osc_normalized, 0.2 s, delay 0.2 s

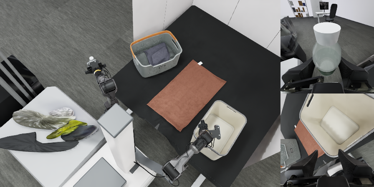R 229 -295 279, 45 16 -88, -59 -69 -43, 62. L 141 647 185, 36 83 -42, 92 -39 0, 61. Camera -403 -318 1751, 34 30 -89, 67 -74 1

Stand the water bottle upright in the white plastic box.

[0.038, 0.137, 0.006, -0.041, -0.053, 0.291, -0.28, 0.196, -0.271, 0.010, -0.001, -0.005, -0.239, 0.60]
